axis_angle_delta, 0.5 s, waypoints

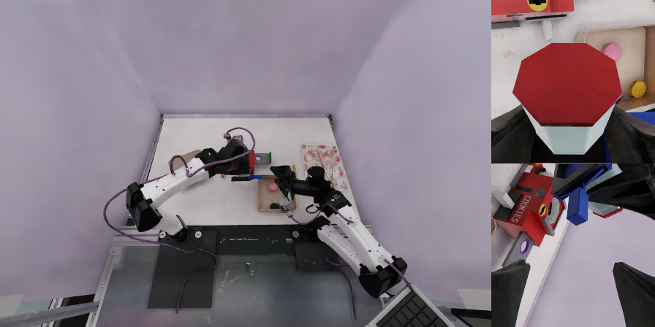R 196 -115 233, 32 87 -37, 16 33 93, 79. L 239 23 212, 53 -33 -79, -13 -94 31, 63. Camera -164 14 945, 51 -1 -86, 0 -100 1

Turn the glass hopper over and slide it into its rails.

right position: 4.0 -2.0 -1.0; rotation: 0.24 0.97 -0.08 27.7; gripper: 6.4
left position: 4.2 1.0 1.8; rotation: 0.11 -0.99 0.10 29.5; gripper: 4.3
